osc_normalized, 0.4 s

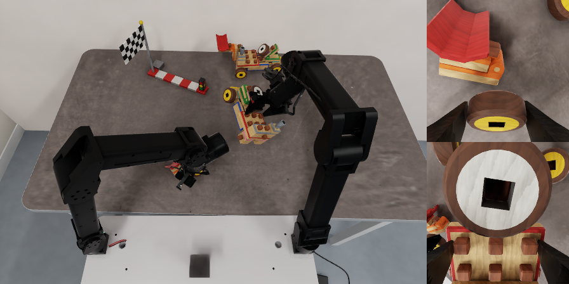R 376 -180 163, 2 54 -84, 30 -80 -52, 77. L 224 17 65, 29 5 -96, 79 -58 21, 51. Camera -142 -32 836, 52 -1 -86, 0 -100 1

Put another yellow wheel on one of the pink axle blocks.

[0.000, 0.000, 0.000, 0.000, 0.000, 0.000, 0.17, -0.002, -0.002, 0.000, -0.008, 0.001, -0.004, 0.78]
